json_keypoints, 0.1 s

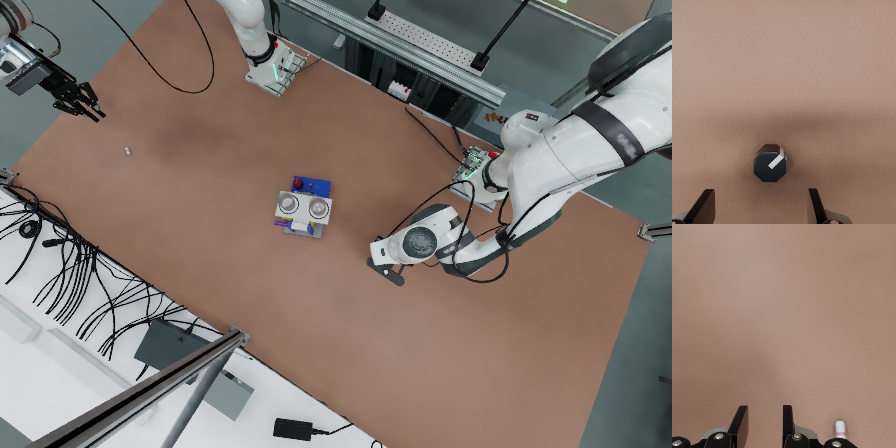R 561 -799 196, 15 56 -82, 85 -49 -17, 27. L 443 325 97, 0 1 -100, -5 -100 -1, 64. Camera 594 201 971, -16 -10 -98, -51 86 -1
{"right": {"points": [542.9, -865.6, 294.2, 541.0, -787.5, 200.1, 580.9, -810.4, 191.9]}, "left": {"points": [443.0, 324.6, 217.2, 440.6, 283.3, 96.9, 445.2, 367.5, 97.5]}}

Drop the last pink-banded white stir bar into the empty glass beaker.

{"right": {"points": [544.4, -924.3, 226.0, 557.2, -840.3, 138.2, 597.5, -862.9, 134.6]}, "left": {"points": [443.1, 324.6, 217.2, 440.6, 283.3, 96.9, 445.1, 367.6, 97.4]}}
